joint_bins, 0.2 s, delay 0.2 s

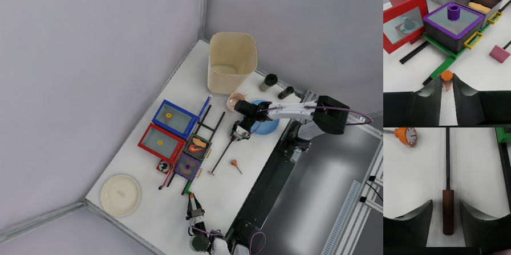R joints 10 100 45 -20 -54 -70, 272 -136 23, 2 82 -57, 100 -3 0, 43. L joints 14 98 11 73 56 12, 312 243 64, 73 -67 -15, -68 -73 0, 16. Camera 405 95 986, 10 -15 -98, -84 -54 0

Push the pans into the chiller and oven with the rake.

128 128 128 128 128 128 130 139 127 134 110 138 140 27
